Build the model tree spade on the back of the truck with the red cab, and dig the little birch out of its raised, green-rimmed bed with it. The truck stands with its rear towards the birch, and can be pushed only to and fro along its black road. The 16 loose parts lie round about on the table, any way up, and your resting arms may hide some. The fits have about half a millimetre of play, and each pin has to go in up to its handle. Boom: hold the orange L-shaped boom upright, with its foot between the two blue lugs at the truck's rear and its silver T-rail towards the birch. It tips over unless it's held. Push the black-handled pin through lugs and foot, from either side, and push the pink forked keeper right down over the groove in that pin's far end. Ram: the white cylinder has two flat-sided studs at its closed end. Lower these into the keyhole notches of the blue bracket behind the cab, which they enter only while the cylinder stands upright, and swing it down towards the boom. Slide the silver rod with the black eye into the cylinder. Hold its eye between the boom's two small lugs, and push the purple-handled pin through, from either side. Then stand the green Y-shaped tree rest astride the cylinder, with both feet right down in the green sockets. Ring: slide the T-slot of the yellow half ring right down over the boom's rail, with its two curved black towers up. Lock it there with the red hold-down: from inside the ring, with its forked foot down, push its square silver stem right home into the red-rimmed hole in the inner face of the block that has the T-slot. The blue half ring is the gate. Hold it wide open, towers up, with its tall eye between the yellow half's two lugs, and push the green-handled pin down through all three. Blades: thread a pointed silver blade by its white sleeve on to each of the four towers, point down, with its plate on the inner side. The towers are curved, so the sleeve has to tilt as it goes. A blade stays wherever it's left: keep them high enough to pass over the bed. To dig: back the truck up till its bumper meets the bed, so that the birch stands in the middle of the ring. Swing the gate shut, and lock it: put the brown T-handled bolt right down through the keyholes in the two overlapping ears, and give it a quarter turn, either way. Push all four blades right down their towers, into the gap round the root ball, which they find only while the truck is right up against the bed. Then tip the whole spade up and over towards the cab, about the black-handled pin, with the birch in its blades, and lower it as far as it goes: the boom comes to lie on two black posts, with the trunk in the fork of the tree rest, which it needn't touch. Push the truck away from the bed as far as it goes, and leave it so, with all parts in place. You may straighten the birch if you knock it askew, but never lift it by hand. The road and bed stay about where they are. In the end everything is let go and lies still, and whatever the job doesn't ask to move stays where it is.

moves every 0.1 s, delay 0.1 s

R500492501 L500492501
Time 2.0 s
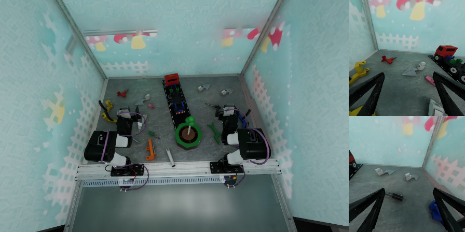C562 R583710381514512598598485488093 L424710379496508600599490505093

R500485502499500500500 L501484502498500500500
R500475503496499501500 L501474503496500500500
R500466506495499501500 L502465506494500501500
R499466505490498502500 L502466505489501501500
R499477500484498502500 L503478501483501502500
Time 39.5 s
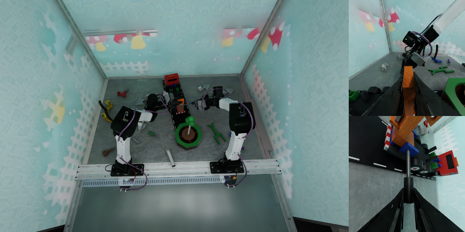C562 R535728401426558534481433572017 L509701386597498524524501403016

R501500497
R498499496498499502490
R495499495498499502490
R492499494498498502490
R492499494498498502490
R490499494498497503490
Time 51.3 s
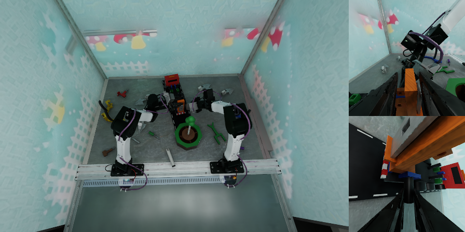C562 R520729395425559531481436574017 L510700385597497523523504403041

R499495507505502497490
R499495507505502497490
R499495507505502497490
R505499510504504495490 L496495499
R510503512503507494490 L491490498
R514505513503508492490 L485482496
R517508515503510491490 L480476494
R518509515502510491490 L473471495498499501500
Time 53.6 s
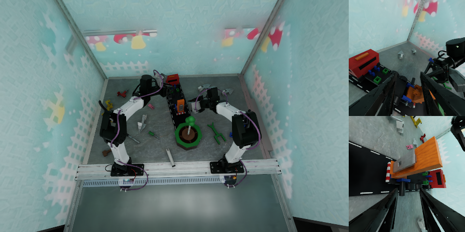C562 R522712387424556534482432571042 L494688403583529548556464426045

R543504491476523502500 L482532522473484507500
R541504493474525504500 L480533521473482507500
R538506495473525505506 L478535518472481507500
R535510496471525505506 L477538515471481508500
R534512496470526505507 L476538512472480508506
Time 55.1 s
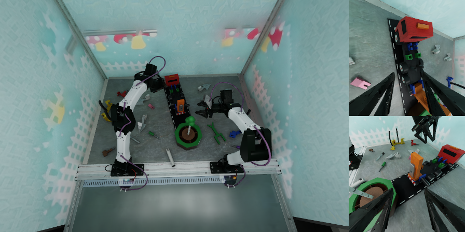C562 R532700369415547524530505595060 L477703415538581545588453510054

R526516505478519501500 L464532486476476512500
R525517507481518499500 L462531484476476512500
R525518508484516497500 L461530483477475513500
R524518510488515495500 L460530479477475513500
R524519512491513493500 L459530477477475513500
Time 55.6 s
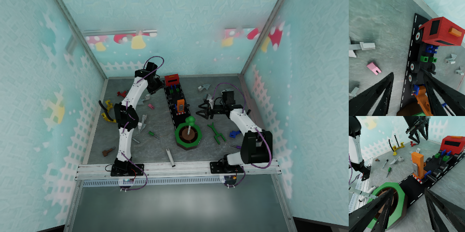C562 R533699367413543523535524590060 L470707413522591536586464537057

R524520512492513492500 L460529476478475513500
R524520513493512492500 L460528475479476512500
R524520514494512492500 L468525478483482510500
R524520514495512492500 L471524479484484509500
R524520514495512491500 L475522482486486508500
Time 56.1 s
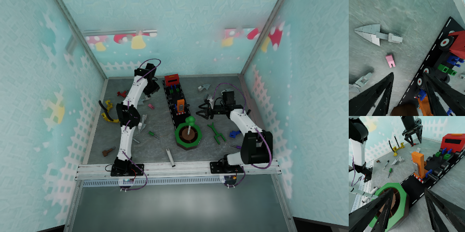C562 R533699366412543522536528589060 L460712408504598521574483565057

R524520514495512491500 L478522485487488507500
R524519515495511491500 L479524484488491506500
R524519515495511491500 L481523485489493505500
R524519515496511491500 L483522485490494505500
R524519516496512491500 L485517487492495504500
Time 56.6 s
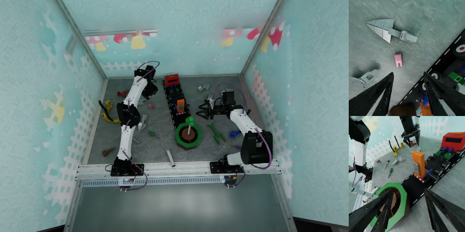C562 R533699365412543522536529588060 L456717404499599512568492573057

R524518516496512491500 L487512489494496503500
R524519516496512491500 L487510490495497503500
R524519516496511491500 L488506491496497503500
R524518516496511491500 L489502493497498502500
R524518516497511491500 L490498494498498502500
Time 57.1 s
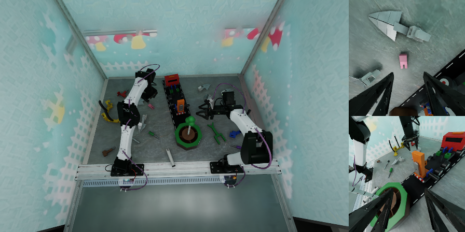C562 R533699365412543522536530588060 L454722402497600506566498575057

R524518516496512491500 L490497494498498502500
R524518516496512491500 L490497494498498502500
R524518516496512491500 L490497494498498502500
R524518516497511491500 L490497494498498502500
R524518516497511491500 L490497494498498502500
R522518515497511491500 L491497494498498502500
R518518513497509491500 L494497495
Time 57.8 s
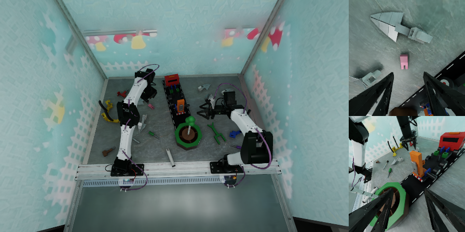C562 R534699366413543523538530588060 L453722402497600505565498576057

R517518513497509491500 L497498496
R517518513497509491500 L499500495
R517518513497509491500 L499500495
R517518513497509491500 L499500496
R517518513497509491500 L499501496
R516518512497509491500 L499501496
R514517510497507492500 L499500496
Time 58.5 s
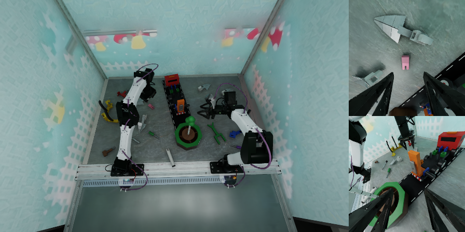C562 R536700367414544525540530587060 L452721402497600506564498577057

R510513508498505493500 L499500496
R507510506498504494500 L499501496
R507509505499504495500 L499501496
R506508505499504495500 L499501496
R506507505499503495500 L499500496
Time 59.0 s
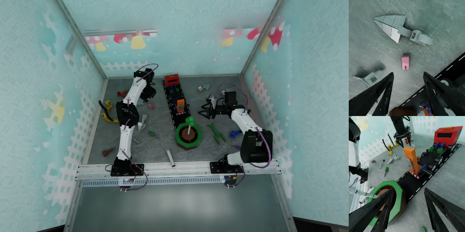C562 R537702368416547526543530585060 L452721402497600506564498577057

R506507505499503495500 L499501496
R506507505500503495500 L499500496
R506507506500503495500 L499501496
R506507506500503495500 L499501496
R506507506500503495500 L498510496
R506507506500503495500 L497520496499501502500
R506507506500503495500 L496528497499502502490
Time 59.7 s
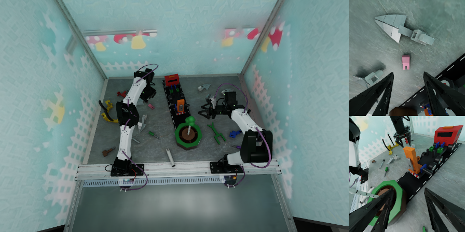C562 R537702368416547526543531585060 L452722400496600504564500577057

R506507506500503495500 L497528504501502501490
R505506506500503496500 L498521509503502500493
R504503504500502497500 L499517510504502500500
R502500503 L499516507503502500500
R501499502 L500512505502502501500
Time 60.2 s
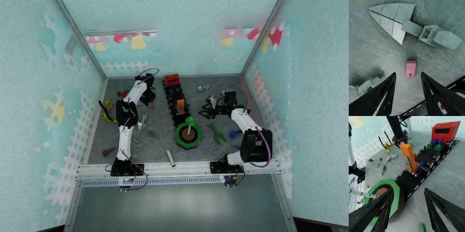C562 R538704369418550528546530583060 L450731399495600502564502577048

R501498502 L500509505502503501500
R501498502 L500508505502502500500
R500498502 L500510503
R500498502 L499512502
R500497502 L499511502
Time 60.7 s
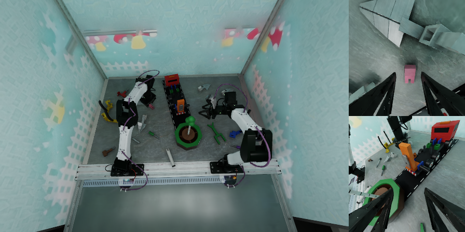C562 R539704369418551528547530583060 L450735400495600503564501577048

R500497502 L500510502
R500497502 L500508501
R500497502 L501505501501503501500
R500497502 L501504501500503501500
R500497502 L500503501
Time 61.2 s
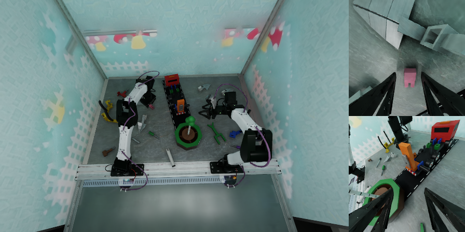C562 R539704369418551528547530583060 L450737400495600504563501577048

R500497502
R500498501 L501501501
L501501501
L501501502
L501501502
L501501502
L501501502
L501501502
L501501502
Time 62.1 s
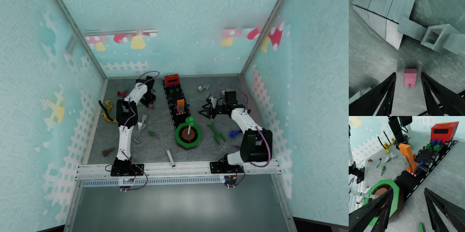C562 R539704369418551528547530583060 L450737400495600504564501577048

L501502502
L501502502
L501501502
L501501501
L502501501
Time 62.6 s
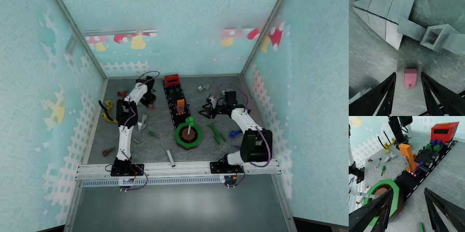C562 R539704369418551528547530583060 L450737400494600504565501576048

L502501502
L502501502
L501501502
L502501502
L502501502
L502501502
L502501502
L502501502501501500460
L501501502501501500460
L501501502501501500466
L501502501500501500479
L501502500500501500479
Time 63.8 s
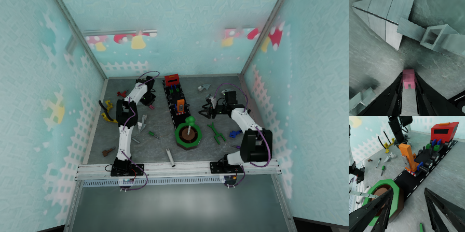C562 R539704369418551528547529583060 L450737400494600504565501576022

L501501500500501500479
hold
L501502500
L501501500
L501502500
L501502500
L501501500
hold
L501502500
L501502500
L501501500
L501501500
L501502500
L501502500
L501502500
L501502500
L501502500
L501502500
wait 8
L499489500
L498477501
L484462509503501504490
L471452515506501507490
